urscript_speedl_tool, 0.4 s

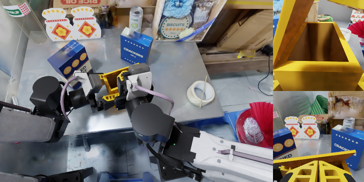R -1 348 207, -33 11 94, 94 7 32, 0. L -40 432 207, 90 10 42, 43 -1 -90, 56. Camera 551, 8 91 41, 100 -9 0

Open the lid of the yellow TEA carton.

speedl(in_tool([0.001, 0.000, 0.001, 0.00, 0.00, 0.00]), a=5) # right
rq_move(255) # right
speedl(in_tool([0.000, 0.001, 0.000, 0.00, 0.00, 0.02]), a=5) # left
rq_move(131) # left
